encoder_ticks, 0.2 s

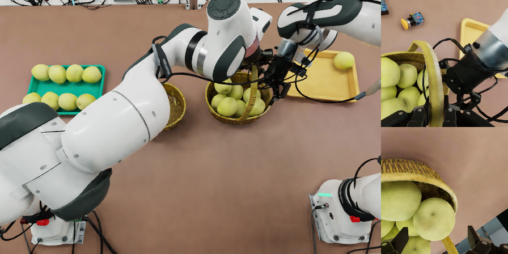R joints 17 21 1 -120 36 105 58, 368 -250 112, -61 39 -70, -75 -57 34, 88. L joints 82 -45 -128 -80 -50 132 -37, 406 -192 272, 19 -42 -89, -4 -91 42, 21. Camera -53 20 938, 35 1 -94, -1 -100 -1
2244,2289,2060,678,2455,3248,2711,88,2986,1531,595,1140,1484,3555,1632,21

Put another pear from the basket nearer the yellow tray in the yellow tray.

2252,2318,2079,659,2491,3292,2689,89,2986,1531,595,1140,1484,3555,1632,0
